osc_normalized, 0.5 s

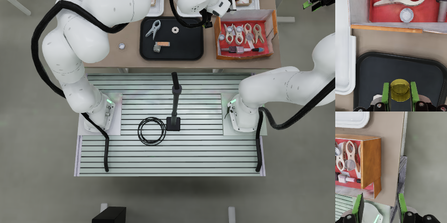R 366 -620 235, 0 38 -93, 3 -93 -38, 51. L 336 -163 160, 11 -11 -99, -98 -18 -9, 30. Camera -315 8 1108, 22 1 -98, 1 -100 -1

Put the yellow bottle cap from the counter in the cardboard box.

[0.000, 0.000, 0.000, 0.000, 0.000, 0.000, -0.16, -0.073, -0.458, -0.003, -0.012, -0.029, -0.119, 1.00]
